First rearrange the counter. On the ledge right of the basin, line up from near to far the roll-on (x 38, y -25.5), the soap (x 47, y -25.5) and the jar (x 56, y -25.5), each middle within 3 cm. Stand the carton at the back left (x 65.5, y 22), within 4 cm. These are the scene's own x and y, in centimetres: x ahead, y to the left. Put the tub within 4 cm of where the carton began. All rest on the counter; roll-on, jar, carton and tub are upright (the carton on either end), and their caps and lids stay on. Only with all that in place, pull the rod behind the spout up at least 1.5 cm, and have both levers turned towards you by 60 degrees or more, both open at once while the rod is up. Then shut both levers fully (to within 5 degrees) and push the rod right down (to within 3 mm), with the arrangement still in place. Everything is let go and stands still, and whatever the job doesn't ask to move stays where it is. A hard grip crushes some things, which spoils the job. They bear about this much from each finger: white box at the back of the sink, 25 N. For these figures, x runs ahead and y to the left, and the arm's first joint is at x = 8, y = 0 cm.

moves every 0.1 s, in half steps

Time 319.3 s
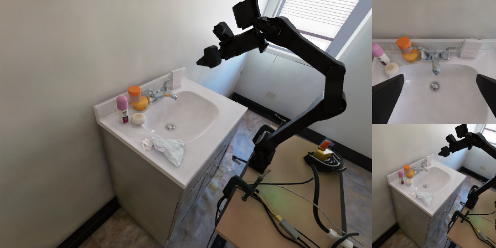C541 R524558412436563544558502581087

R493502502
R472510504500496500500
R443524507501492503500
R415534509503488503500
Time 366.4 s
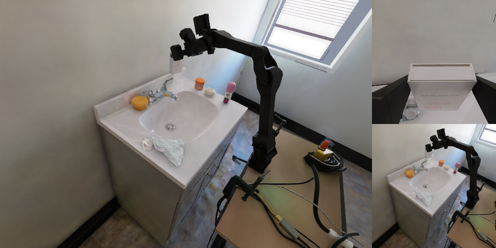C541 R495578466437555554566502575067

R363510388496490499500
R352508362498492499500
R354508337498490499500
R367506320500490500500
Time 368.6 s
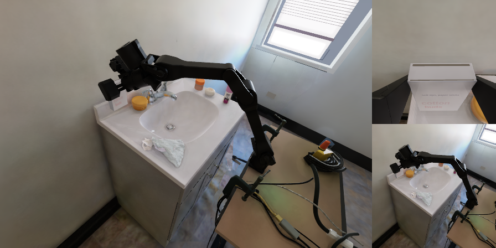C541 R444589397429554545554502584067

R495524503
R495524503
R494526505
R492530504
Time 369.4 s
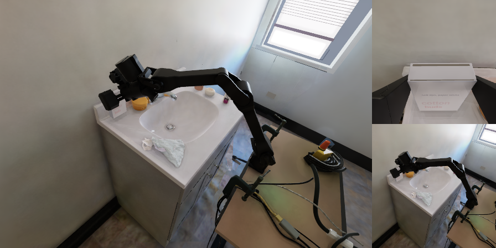C541 R442600398429554545554502584067

R494526505
R497518501
R498514499
R498514499
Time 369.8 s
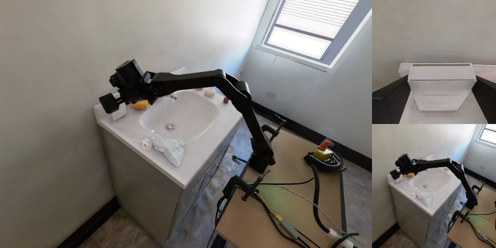C541 R442604399429555545555502584067

R500512500
R500510500500500500519
R500504500500500500519
R500500500500500500510
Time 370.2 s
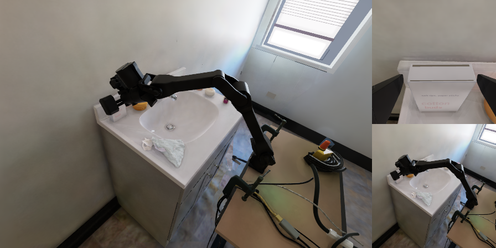C541 R442605399429554545555502584087

hold
hold
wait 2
R506492495
R513482492
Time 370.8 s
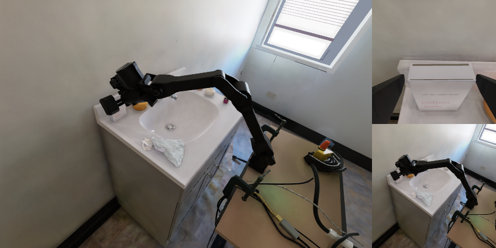C541 R442605398429555545554502584086

R516478488
R518474489
R518476489
R518478489
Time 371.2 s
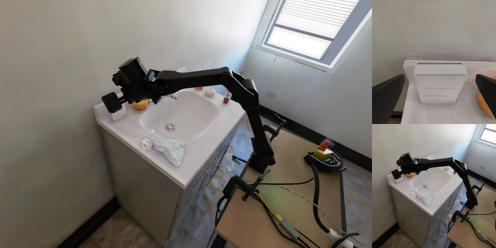C541 R446600396429555545554502584086

R516478488
R516480490
R509488497
R503496497
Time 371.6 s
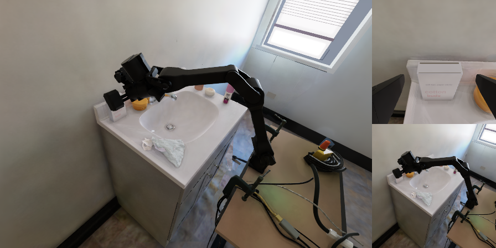C541 R448596394429554545554502584086

hold
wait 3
R523512526497506495500
R577544583490518486500
R624566618485528481500
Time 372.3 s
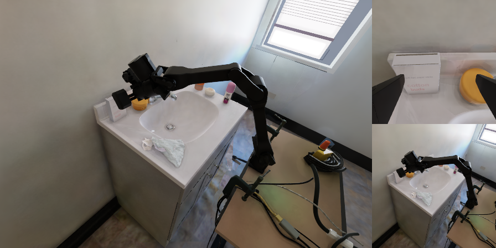C541 R458602404436560548561502579086

R616560599486526483500
R558528543494512492500
R511504505
R499496497
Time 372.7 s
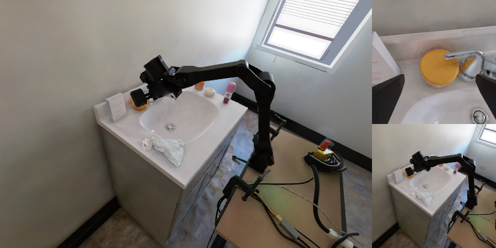C541 R469607413444566550567502574086

hold
hold
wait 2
R494508506
R488520511
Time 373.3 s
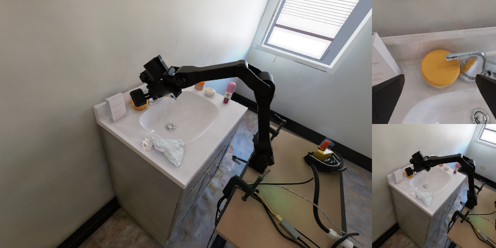C541 R468608413443565550567502574086

R487524515
R486524512
R486520510
R486520510
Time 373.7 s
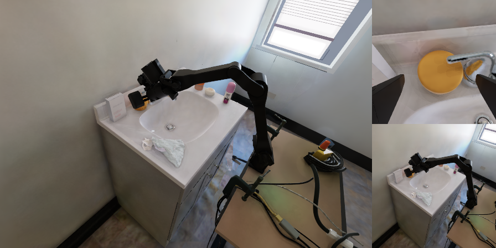C541 R466612416444565550567502574086

R486522510
R487524515
R485524514
R486520510
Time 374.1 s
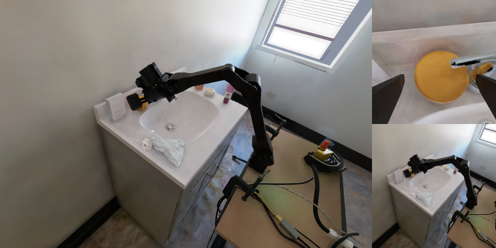C541 R463617419444566550568502574086

R486518510
R486518512
R491512510500500500495
R497506503500502500495
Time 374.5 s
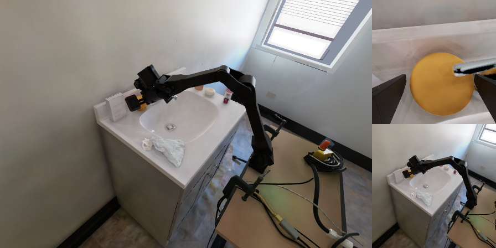C541 R461620421444566550568502574080

R499500497500500500490
R499500497500500500490
R500500500500500500490
R502500501500500500490
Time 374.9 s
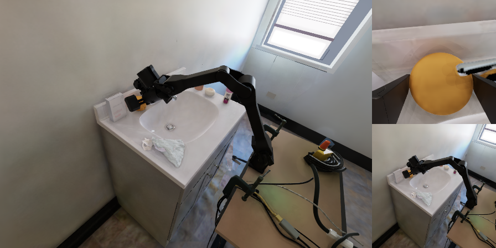C541 R461620420444566550567501574071

R499500502500500500495
R500504500498500499490
R500500500500500500495
R500500500500500500495
